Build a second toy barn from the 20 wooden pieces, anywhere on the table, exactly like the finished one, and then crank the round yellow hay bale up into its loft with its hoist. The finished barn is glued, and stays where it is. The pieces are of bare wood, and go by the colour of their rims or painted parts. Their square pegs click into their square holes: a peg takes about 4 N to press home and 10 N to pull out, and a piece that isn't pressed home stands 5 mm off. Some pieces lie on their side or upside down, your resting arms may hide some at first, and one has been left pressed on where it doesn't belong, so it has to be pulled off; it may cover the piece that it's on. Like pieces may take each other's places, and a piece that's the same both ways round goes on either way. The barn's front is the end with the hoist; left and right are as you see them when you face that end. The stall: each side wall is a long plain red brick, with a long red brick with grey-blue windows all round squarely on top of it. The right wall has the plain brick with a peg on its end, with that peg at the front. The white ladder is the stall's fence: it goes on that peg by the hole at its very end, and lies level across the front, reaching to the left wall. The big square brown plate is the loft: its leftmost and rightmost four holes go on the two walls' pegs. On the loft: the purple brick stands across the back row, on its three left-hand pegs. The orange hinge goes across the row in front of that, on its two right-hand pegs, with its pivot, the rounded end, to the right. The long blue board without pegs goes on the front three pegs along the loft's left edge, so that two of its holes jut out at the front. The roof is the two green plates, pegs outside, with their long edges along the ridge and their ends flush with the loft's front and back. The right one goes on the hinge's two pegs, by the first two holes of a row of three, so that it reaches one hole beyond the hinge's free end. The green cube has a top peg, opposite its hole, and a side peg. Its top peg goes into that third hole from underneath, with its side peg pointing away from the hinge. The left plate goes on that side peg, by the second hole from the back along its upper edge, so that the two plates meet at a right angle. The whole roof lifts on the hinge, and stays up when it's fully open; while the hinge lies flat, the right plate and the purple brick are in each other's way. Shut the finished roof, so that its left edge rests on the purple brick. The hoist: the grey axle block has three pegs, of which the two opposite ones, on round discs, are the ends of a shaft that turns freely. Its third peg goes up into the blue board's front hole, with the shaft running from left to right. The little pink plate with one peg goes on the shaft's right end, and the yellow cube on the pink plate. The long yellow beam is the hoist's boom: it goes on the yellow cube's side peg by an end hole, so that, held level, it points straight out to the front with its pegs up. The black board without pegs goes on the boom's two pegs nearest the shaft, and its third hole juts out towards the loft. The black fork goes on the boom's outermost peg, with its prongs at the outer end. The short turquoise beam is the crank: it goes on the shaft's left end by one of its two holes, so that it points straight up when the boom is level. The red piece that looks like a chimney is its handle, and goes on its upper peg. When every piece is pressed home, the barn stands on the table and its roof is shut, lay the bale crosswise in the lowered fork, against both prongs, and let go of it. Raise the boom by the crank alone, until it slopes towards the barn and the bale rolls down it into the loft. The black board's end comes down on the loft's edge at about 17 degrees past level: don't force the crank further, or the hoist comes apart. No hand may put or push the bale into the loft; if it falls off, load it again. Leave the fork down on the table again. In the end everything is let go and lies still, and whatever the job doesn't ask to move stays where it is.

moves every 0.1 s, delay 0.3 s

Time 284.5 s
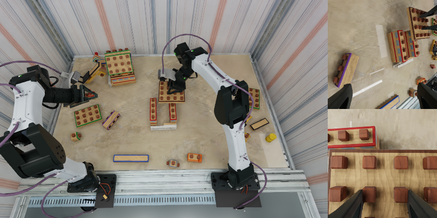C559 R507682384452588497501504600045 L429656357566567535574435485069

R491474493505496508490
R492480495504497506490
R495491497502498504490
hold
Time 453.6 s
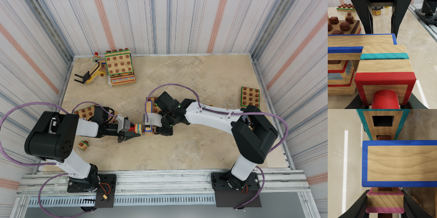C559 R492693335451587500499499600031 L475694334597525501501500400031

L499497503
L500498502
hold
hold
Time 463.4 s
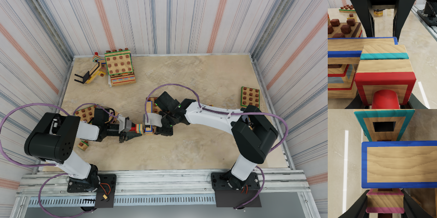C559 R492693335451587500499499600031 L477693334597524503503501400030

hold
R494496500501499502490 L501499499500501500490
R489493501502498505490 L503499499
R483488502503497508490 L504498498501502499490
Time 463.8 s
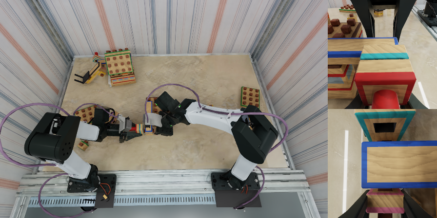C559 R492693335451587500499499600031 L477693334597524503503501400030

R476483502503496511490 L506497498
R469478503504495514490 L507496497501503498490
R463473503505494517490 L508495497502504497490
R452463503506492523490 L509493496502505497490
R442453502508490528490 L511491495503506496490
R444454502507490528490 L509492494502505496490
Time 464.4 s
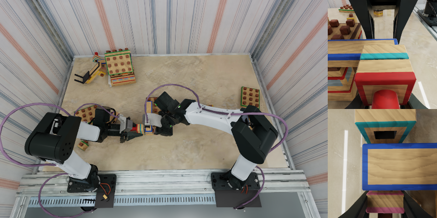C559 R491693335451587501498498600031 L478693334597524503503501400030

R444454503507490528490 L509492495502505496490
R444454503507490528490 L509492495502506497490
R444454503507490528490 L509492495502506497490
R444454502507490528490 L509492495502506497490
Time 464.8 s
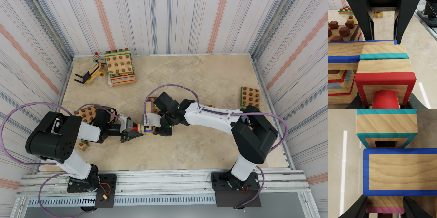C559 R491693335450587501498497600031 L479693334597523503503502400030

R444454503507490528490 L509492495502506497490
R445454503507490528490 L509492495502506497490
R444454502507490528490 L509492495502506497490
R444454503507490528490 L509492495502506497490
R444454503507490528490 L509492495502506497490
R444454503507490528490 L509492495502506497490
R444454503507490528490 L509492495502506497490
R444454503507490528490 L509492495502506497490
R444454503507490528490 L509492495502506497490
R444454502507490528490 L509492495502506497490
R444454503507490528490 L509492495502506497490
R444454503507490528490 L509492495502506497490
R444454503507490528490 L509492495502506497490
R444454503507490528490 L509492495502506497490
R444454503507490528490 L509492495502506497490
R444454503507490528490 L509492495502506497490
R453463503505492523490 L507494496501505498490
R463471503504494518490 L506495497501504498490
R472479503502496513490 L504497498500503499490
R480486502501498509490 L503498499499502499490
R481487502501498509490 L503498499
R487492502500499505490 L502499499499501500490
R493496501499500503490 L501500500
R497499501498500501490 L500501500498500501490
R500501500498501499490
hold
R503502500498501498490 L499502500
R506504500497501497490 L497502500
R509505500497502497490 L496502501498499501490
R509505499497502496490 L496502501
R508505498497501496490 L497501500
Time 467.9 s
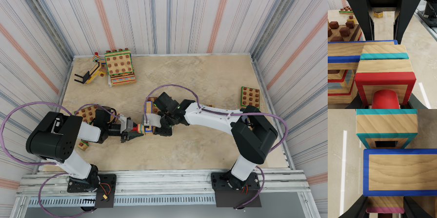C559 R491693335450587502498497600030 L479693334597523503503502400030

R508505498497501497490 L497501500
R508505498497501497490 L497501500
R508505498497501497490 L497501500
R505504498497501498490 L498501500
R502502499497501498490 L500501500
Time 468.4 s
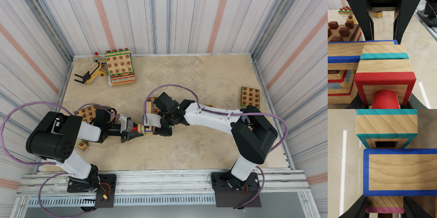C559 R491693335450587502498497600030 L479693334597524503502502400030

R502502499
R502502499
R502502499
R502502499
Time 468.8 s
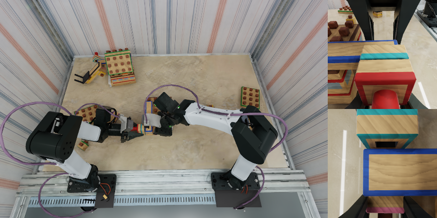C559 R491693335450587502498497600030 L479693334597524502502502400030

hold
hold
hold
hold
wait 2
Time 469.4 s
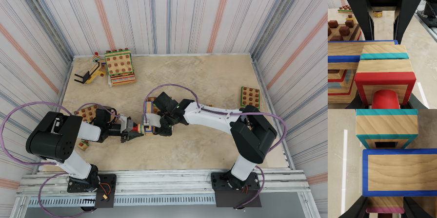C559 R491693335451587501498498600030 L479693334597524502502500400030

hold
hold
R501501500500500501514
R501501500500500500513
